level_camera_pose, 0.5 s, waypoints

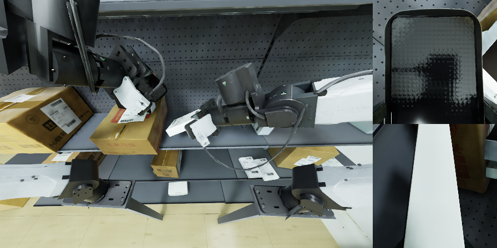R 28 260 285, -62 59 51, -46 -81 37, 26. L -136 119 314, 26 46 85, -77 63 -11, 71. Camera 417, -1 70 71, 100 2 0
R507565321438559551454419537026 L466530329526546585423563489071

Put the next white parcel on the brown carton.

R506563322436557552456418536011 L466530329526545585423563490050
